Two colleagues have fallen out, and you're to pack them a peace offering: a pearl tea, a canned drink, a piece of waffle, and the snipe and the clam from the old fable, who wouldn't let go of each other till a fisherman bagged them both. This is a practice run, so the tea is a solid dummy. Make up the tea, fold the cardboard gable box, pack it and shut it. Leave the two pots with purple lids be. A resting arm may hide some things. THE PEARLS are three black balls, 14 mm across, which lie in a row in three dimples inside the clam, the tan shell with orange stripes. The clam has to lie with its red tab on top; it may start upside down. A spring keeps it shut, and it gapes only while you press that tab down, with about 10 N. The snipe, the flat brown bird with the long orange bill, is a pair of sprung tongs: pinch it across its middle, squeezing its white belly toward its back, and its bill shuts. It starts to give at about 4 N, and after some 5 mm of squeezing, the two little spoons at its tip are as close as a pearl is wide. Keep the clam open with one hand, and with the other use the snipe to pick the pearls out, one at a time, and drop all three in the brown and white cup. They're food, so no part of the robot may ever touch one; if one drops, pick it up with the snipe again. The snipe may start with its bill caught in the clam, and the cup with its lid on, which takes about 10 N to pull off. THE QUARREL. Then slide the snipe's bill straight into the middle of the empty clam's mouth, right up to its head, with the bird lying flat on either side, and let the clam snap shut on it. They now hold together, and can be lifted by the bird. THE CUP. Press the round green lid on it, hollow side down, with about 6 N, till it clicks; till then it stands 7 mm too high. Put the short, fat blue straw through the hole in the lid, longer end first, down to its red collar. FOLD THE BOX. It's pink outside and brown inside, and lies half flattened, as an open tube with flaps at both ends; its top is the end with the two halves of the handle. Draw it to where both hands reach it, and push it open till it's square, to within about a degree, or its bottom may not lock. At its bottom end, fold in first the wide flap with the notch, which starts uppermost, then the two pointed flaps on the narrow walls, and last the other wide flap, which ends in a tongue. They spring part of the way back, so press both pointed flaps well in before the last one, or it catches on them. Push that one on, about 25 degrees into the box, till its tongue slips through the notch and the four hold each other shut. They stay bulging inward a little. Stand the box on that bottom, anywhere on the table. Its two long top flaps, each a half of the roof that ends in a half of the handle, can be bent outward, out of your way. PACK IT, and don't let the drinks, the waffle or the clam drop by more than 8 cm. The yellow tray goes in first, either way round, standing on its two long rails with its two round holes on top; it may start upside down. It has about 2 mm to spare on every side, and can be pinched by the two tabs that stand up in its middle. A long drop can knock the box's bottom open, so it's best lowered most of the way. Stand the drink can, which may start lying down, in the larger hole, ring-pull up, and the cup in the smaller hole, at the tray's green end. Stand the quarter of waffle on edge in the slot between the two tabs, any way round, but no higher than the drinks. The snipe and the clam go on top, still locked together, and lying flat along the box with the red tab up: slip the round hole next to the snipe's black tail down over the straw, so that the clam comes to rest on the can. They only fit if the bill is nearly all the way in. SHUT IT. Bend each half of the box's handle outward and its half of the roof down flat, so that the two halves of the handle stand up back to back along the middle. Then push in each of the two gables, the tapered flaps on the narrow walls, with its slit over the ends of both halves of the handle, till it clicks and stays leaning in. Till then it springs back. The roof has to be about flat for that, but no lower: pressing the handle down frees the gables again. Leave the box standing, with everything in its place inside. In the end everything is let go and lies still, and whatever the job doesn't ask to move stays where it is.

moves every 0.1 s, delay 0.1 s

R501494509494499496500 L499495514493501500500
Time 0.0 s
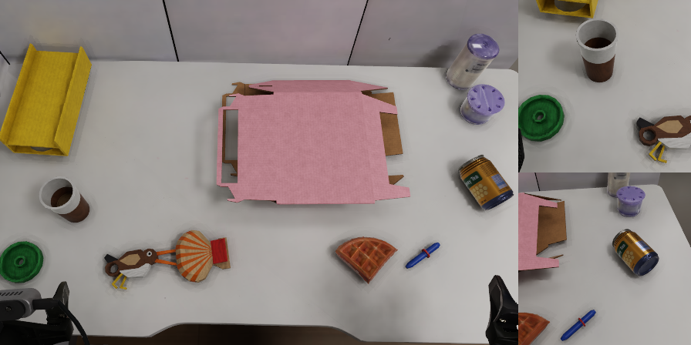C566 R590644273510549586599502487100 L423661275490564576599503511100

R501488517487499492500 L498491527486502501500
R501489516488499492500 L498489526489502501500
R502490519488498492500 L497490532491502501494
R502492522487498493500 L496494537489502499494
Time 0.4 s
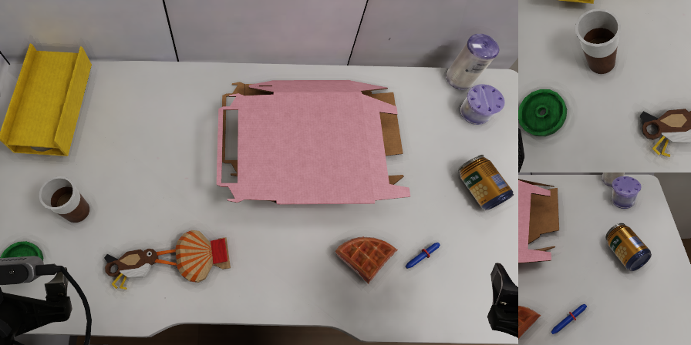C566 R590641276513557581599495488100 L422660281490574567599505509099

R502492522487498493500 L496496537489502499500
R504494525486497492500 L495500540490502499500
R505496527486497493500 L494505541489502498500
R505497528486497493500 L493508541489501498500
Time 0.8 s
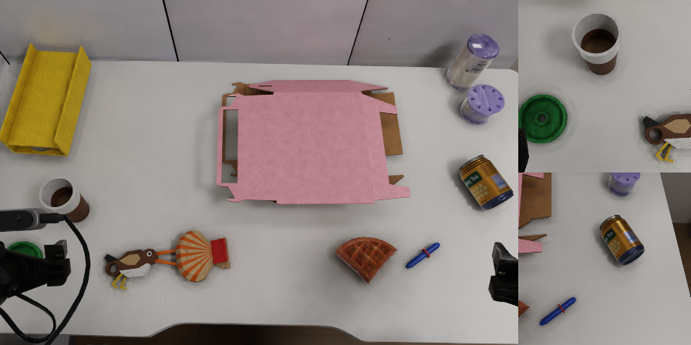C566 R591638284515567572599486492100 L421661291491583555600506506095

R507500530486497493494 L492513541490502498495
R507502532485496493494 L491517540491501498495
R505503533486496495500 L491519538492501498500
R506505536486495495500 L490522536492501498500
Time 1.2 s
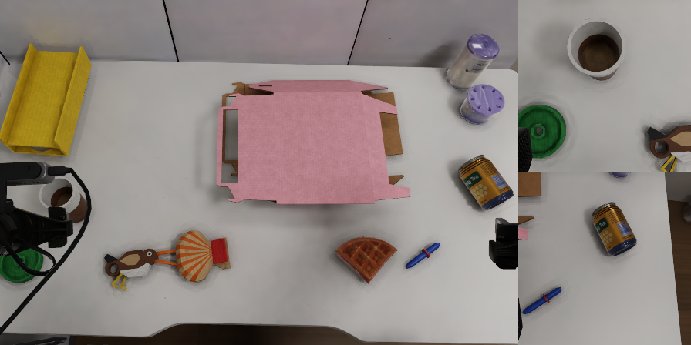C566 R593638293518578560598478498095 L418666303494590543600505504091

R509509537485496495500 L490525534492501498500
R510511535485496495500 L490526532492500498500
R510516535485496496500 L490528530493500498495
R512519534485495496500 L490531529493500498495
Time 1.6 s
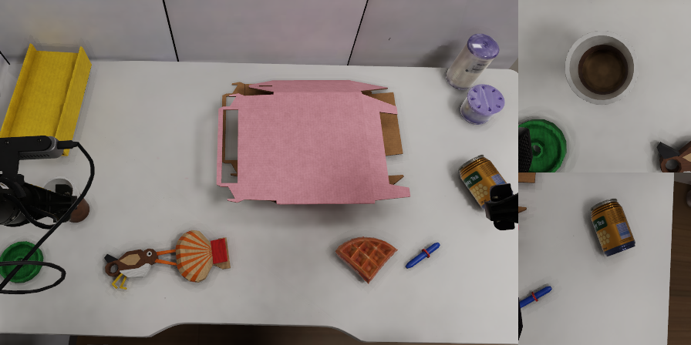C566 R595640305519586548597475506095 L415675312496595531600503503089

R512520533485495497500 L490531526493500497500
R513524532485495498495 L494520519496500498500
R513527531485495499495 L497509511
R513529530486496499500 L499501507
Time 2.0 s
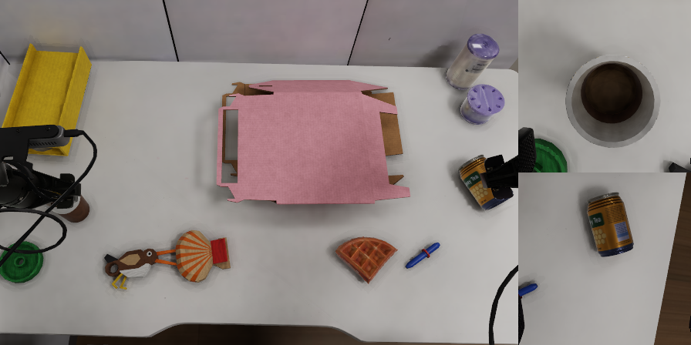C566 R599647316520592533595474516091 L413684318498597523600501502086

R513531528486496499500 L499499505
R513533526486496500500 L499499505
R514534524486496500500 L499500505
R514536521487495501500 L499500505
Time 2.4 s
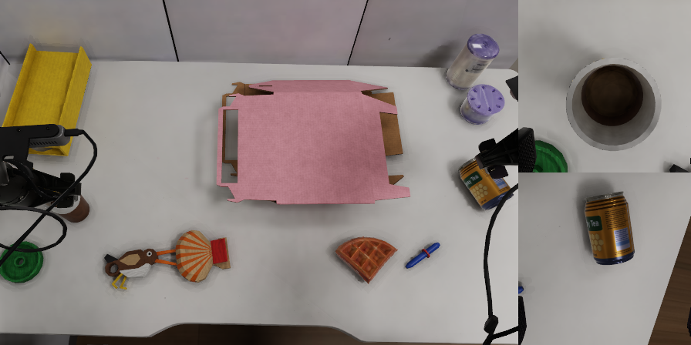C566 R603655325519596522594476524090 L413684319498597523600501502086

R514538519487495501500 L499500505
R513538518487496502500 L499499505
R513539517488496502500 L499499505
R513540514488496502500 L500499504
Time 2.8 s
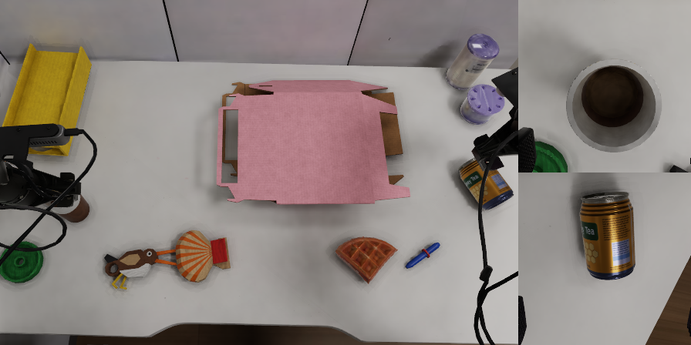C566 R608669333517598507593481532090 L413684319498597523600501502086

R512538512489496502500 L500500503
R509527508492497502500 L500500503
R507523505494498502495 L500500503
R506520504494499502495 L500500503
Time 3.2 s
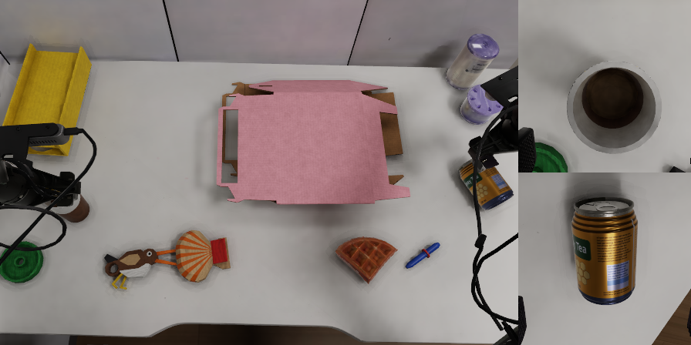C566 R611680337515599498592487538089 L413684319498597524600501502086

R506520503494499502500 L500500503
R506518502495499502500 L500500503
R505515500496499502500
R504512500496499501500
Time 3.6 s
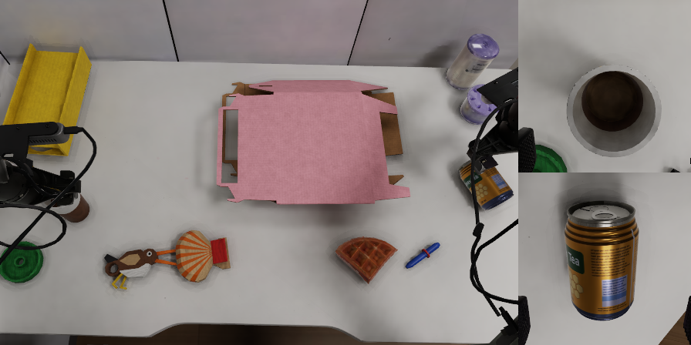C566 R613686338514599493591490540086 L413684320498597524600501502086

R503511501497499501500
R503510501497499501500
R503510501497499501500
R503510501497500501500
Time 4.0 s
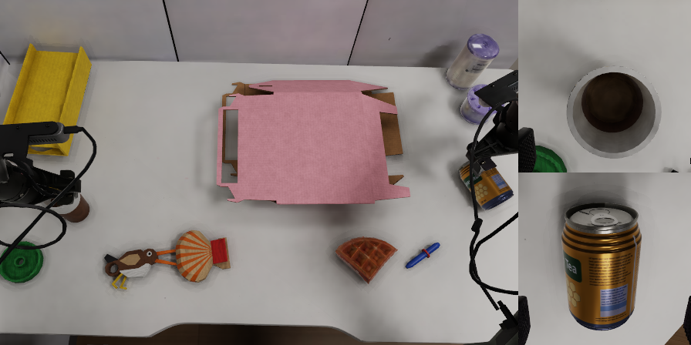C566 R614689339513599491591492541086 L413684320498597524600501502086

R502507500
R502504498
R502502498
R502502498
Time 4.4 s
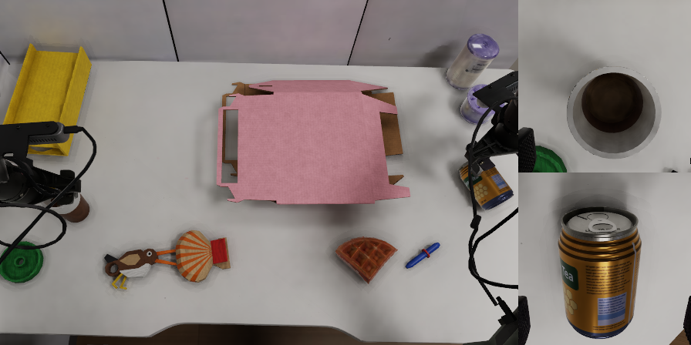C566 R614690339513599490591492542086 L413684320498597524600501502086

R501501498
R501502498
R501502498
R501502498
R501502498
R501501498
R501501498
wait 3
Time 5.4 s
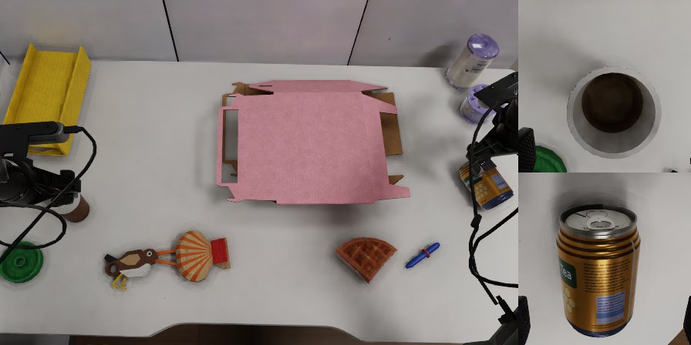C566 R615691339513599489591493541086 L413684320498597524600501502086

R500515498497500501500
R501526497495500502500
R501528497495500502500
R501526498497500502500
R501522500498500501500
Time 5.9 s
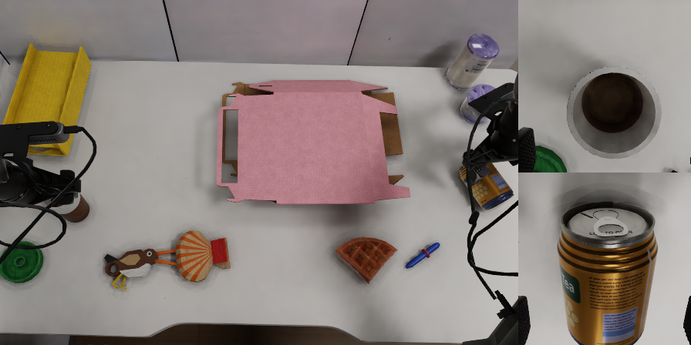C566 R615697337511598482591498541086 L413684320498597524600501502086

R501520501
R500518500499500501500
R500515500
R500511500499500500500
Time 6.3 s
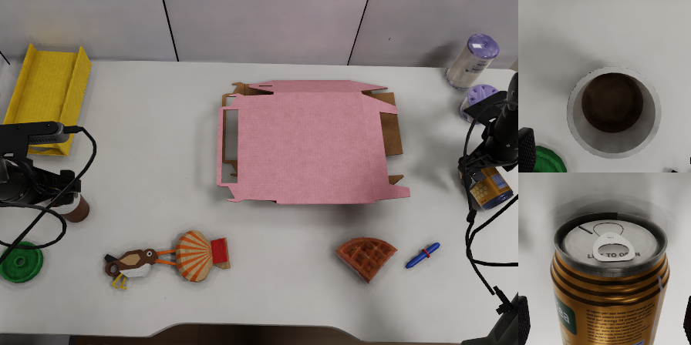C566 R615703337509598480591500541086 L413684320498597524600501502086

R500511500
R500511500
R500510502
R500511502
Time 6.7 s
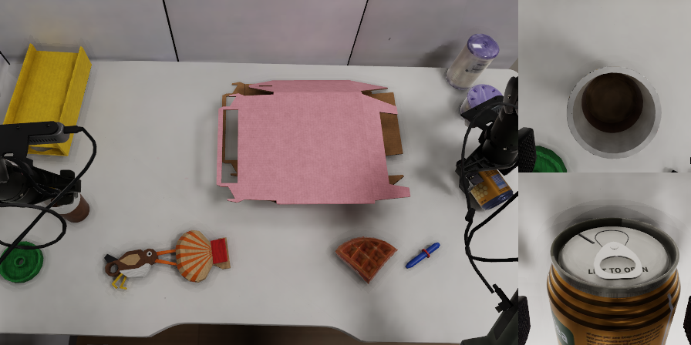C566 R615706336509597478591501541086 L413684320498597524600501502086

R500509501
R500506500
R500504499
R500503500
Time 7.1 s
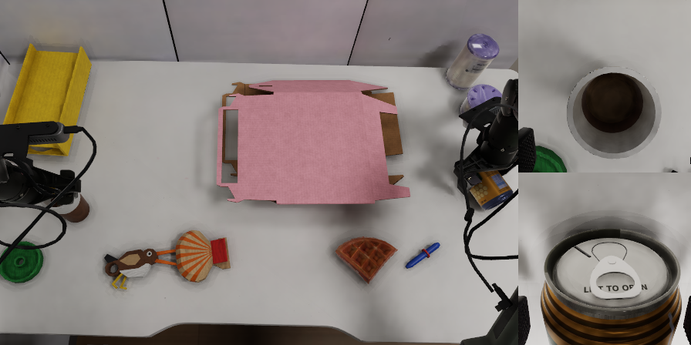C566 R615708337509597479591501542086 L413684320498597524600501502086

R500502500
hold
hold
R500501500500500500467
